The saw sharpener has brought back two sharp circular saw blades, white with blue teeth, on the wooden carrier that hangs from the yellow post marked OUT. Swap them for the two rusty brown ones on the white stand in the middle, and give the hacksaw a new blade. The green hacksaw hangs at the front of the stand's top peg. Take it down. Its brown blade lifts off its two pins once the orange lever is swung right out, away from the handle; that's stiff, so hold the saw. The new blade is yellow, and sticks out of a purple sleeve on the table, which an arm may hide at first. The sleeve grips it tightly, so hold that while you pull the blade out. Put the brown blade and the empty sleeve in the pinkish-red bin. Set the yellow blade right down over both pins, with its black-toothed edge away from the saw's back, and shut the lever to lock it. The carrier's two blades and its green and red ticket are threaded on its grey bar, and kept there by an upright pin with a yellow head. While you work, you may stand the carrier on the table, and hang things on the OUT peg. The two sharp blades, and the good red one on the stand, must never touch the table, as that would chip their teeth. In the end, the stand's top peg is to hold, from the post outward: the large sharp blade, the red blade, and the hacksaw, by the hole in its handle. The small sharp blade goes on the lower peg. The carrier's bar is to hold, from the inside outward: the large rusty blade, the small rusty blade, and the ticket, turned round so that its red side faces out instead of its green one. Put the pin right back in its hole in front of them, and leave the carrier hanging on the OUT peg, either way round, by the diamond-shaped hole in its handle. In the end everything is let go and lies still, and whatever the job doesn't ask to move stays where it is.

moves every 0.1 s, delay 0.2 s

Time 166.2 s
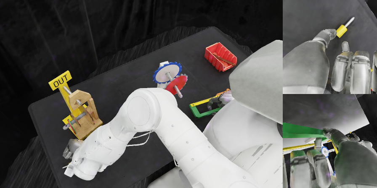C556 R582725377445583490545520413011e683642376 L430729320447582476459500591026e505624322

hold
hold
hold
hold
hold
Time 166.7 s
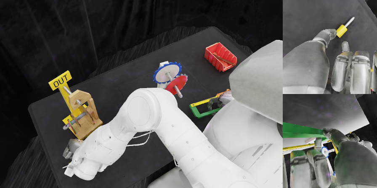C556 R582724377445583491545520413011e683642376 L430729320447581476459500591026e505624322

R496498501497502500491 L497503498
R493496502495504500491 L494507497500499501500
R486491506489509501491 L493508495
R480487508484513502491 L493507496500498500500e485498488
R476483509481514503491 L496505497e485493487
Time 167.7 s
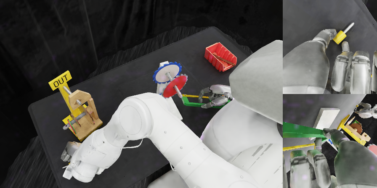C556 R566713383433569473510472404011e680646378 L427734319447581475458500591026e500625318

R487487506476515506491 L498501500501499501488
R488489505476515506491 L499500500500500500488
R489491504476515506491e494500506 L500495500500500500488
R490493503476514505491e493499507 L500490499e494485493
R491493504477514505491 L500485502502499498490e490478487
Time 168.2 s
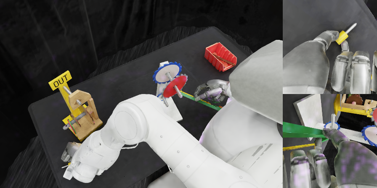C556 R559706386418546467490431428011e677650378 L427734318447581475457500590015e496622314

R491494502476515506491 L498482503505496496490
R491497501476515505491 L498486508511492490490
R491498500476515505491e495506501 L498491512517489485490
R492498499476515505491e495505502 L498490513521487481490
R492498500476515504491 L499489514524487479490
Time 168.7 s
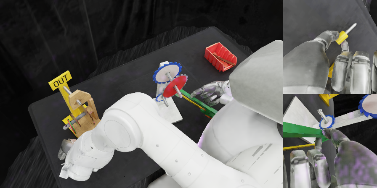C556 R554704387406524476484406472011e675654378 L427727322461591484448493585015e490614303

R492499498476515504491 L498486512526487480490
R492500497476515504491 L498484510527486481490
R492500496475515503491e495514493 L498480507526486480490
R492500495475514503491e494513493 L497477503524486478490
R493500494476514503491 L499467504524488477490e494509445
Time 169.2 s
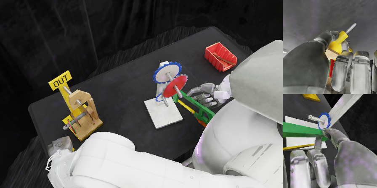C556 R550704385401510497489403522011e672662374 L427719329498597526424482562015e480614277

R493500492476515502491 L501459505524490477490e498509446
R493498490475514501491 L499455508522492480490
R493497488474513501491e493509495 L499453513520493483490
R493497487475513500491 L498459518516493488490
R493496486475513500491 L497466521512492492490e502506482
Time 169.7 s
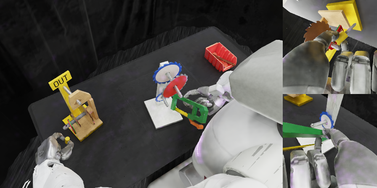C556 R547703381402512519504425566011e669671366 L427698334524572565409494541014e478617255

R494495483474512500491 L497475521508492494490e502507487
R495494482474512499491 L496482519506492495490
R495493480474512498491e494505498 L497488515504494497490
R495493479474512498491e497496509 L499493509502497498490
R497495483477510498491 L500497504
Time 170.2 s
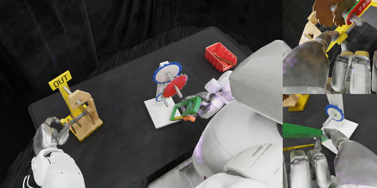C556 R543701371409527532522465591011e665676363 L425685344521559578404499528014e479618250

R498495484479509498491
R498496489485506499491e500492512 Le500505495
R499498493492503499491e501488517 Le501506494
R500499498497502499491
hold
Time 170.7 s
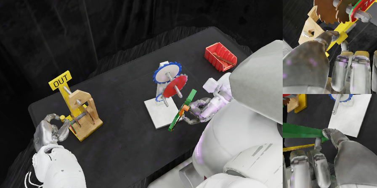C556 R542698363415541533534494594011e664674367 L425685345521558578404500526014e479618250

L500498501
hold
hold
hold
hold
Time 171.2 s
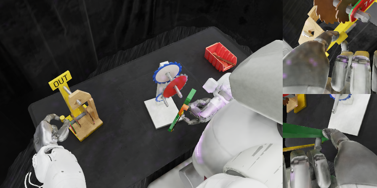C556 R542698363416542534535495594011e664673368 L425684345521558579404499527014e479619249

hold
R496500497 L499501499498500498490
R493499494499500501491 L499503498496500495490
R490499492499500502491e492496512 L499503499496500496490
R487498491e490493517 L499503499497500497490
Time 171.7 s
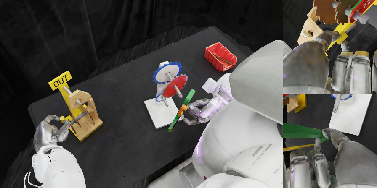C556 R541698362415541533535496594011e663673369 L425685345524560577404504527014e479619249

R491499499499501501491 L499503500
R493500506499502501491 L500504500
R494500512500502500491e495490515 L501504500
R494500516500503500491e495486519 L500504501
R495500518501503500491 L499502501
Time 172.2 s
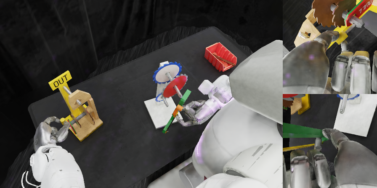C556 R536697362415540534537498593011e659672373 L425687344525561575404508526014e479619250

R495500516500503500491
R496502513
R496503510500501500491e496490511 Le500504496
R498505506e497489512 Le500504496
R500508504
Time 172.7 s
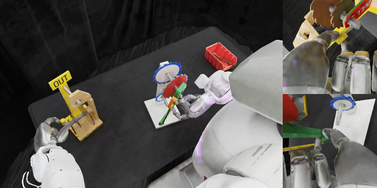C556 R533698370417540538541498591011e657669378 L425688345525561575404507527014e479619251

R500508502
R499507501
R500504500
R501503500e500497503
R501503500
